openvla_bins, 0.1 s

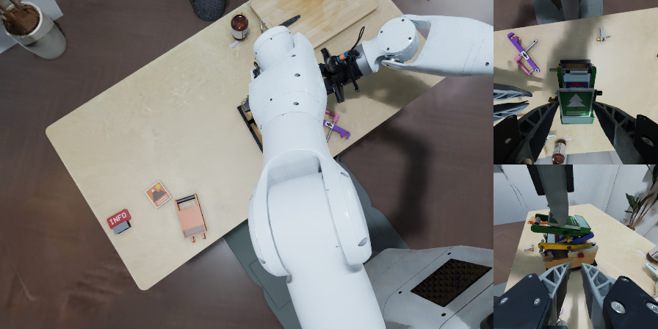R 157 -203 814, -78 30 55, -25 -95 17, 14. L 59 -152 772, -1 12 99, -88 46 -7, 55. Camera 903, 0 -17 -99

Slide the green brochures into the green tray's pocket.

128 128 128 128 128 128 44 126 127 129 128 127 129 47
